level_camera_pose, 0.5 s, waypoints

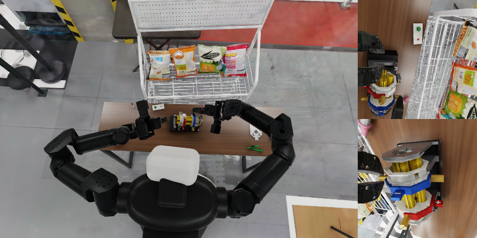R 84 1218 503, -64 71 29, -76 -65 -7, 12. L -99 1141 426, 30 82 49, 94 -35 1, 20. Camera 1327, -1 94 35, 100 1 0
R521804376436571529424435493012 L475785356530582549594465501020

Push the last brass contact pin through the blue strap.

R521804375436570531424435491000 L475785357529583548594466502020
